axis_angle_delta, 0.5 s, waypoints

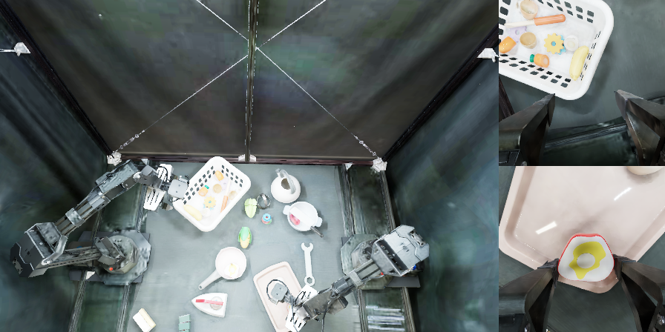R -178 -183 32, 1 6 -100, 85 -52 -2, 52. L 159 250 247, 1 -34 -94, -96 24 -9, 62. Camera -219 15 1247, 45 -2 -89, 1 -100 3

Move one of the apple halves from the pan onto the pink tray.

right position: 0.3 -0.5 -0.8; rotation: -0.82 -0.57 0.00 1.9; gripper: 4.5
left position: 0.0 0.0 0.0; rotation: 0.40 -0.17 -0.90 0.1
